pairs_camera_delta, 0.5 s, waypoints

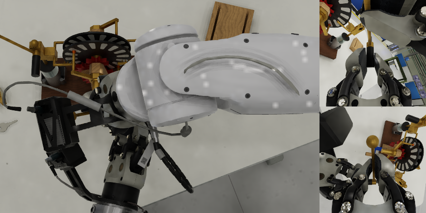R -97 7 707, -49 17 86, -24 -97 6, 5. L -35 22 743, 21 -92 32, 50 -18 -84, 14. Camera 925, 0 -31 -95

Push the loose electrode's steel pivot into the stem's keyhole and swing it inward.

R: position x=+0 y=+0 z=+1 rotation rx=+0.1 ry=-0.1 rz=+0.1 grip=+12 | L: position x=+0 y=+0 z=+0 grip=-14
